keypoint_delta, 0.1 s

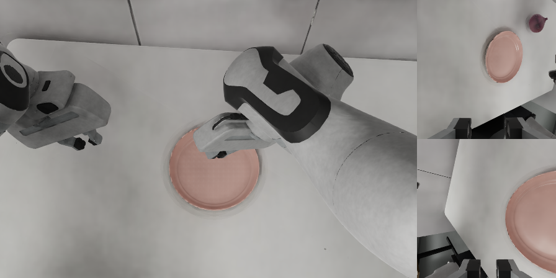R 17 824 293, -64 72 -27, 65 70 29, 13. L -220 791 303, 55 80 -25, 82 -57 2, 29. Camera 1015, 0 93 36, 100 0 0

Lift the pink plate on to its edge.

R501499499497495498502502501 L502502501503498499496503500
